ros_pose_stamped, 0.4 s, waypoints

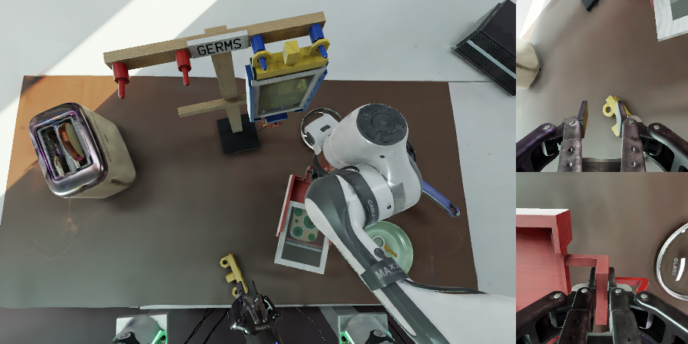R 573 -177 131, -4 0 -100, 97 -23 -4, 12. L 255 23 150, 67 35 -66, -17 -79 -59, 36. Camera 470 4 763, 15 -2 -99, 0 -100 2
right_pose: {position: {x: 0.5732, y: -0.1770, z: 0.1314}, orientation: {x: -0.784, y: -0.621, z: 0.016, w: 0.015}}
right_gripper: {position: 0.0124}
left_pose: {position: {x: 0.2547, y: 0.0229, z: 0.1497}, orientation: {x: -0.891, y: 0.190, z: -0.319, w: 0.262}}
left_gripper: {position: 0.0360}

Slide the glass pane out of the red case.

right_pose: {position: {x: 0.5731, y: -0.1768, z: 0.1314}, orientation: {x: -0.784, y: -0.621, z: 0.016, w: 0.015}}
right_gripper: {position: 0.0000}
left_pose: {position: {x: 0.2372, y: -0.0285, z: 0.1547}, orientation: {x: -0.750, y: 0.356, z: -0.430, w: 0.355}}
